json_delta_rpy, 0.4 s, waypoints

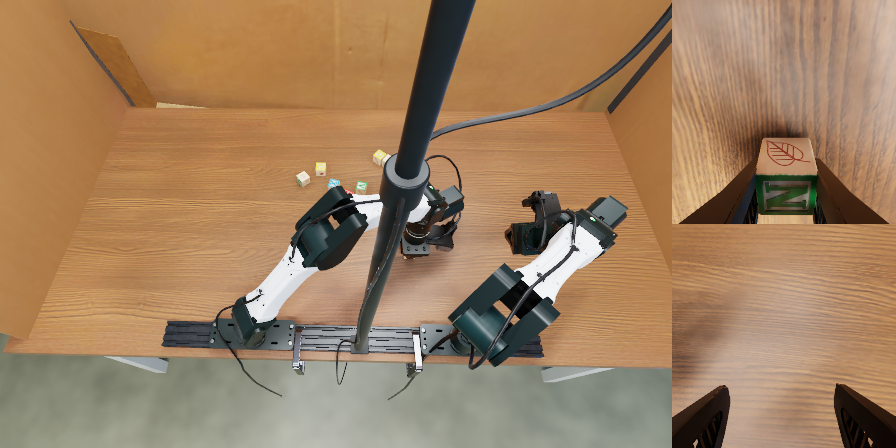R 216 -377 161, 56 8 -83, 12 -99 -1, 62. L 230 -139 26, 0 -1 -100, -100 -2 0, 29. Camera -196 30 930, 49 3 -87, 3 -100 -1

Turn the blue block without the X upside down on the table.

{"right": {"position": {"x": 0.2, "y": 0.0, "z": 0.1}, "rotation": {"roll": 0.1, "pitch": 0.0, "yaw": 0.0}, "grip": 0.62}, "left": {"position": {"x": -0.9, "y": 2.0, "z": -7.2}, "rotation": {"roll": 0.3, "pitch": 0.2, "yaw": 0.0}, "grip": 0.00}}
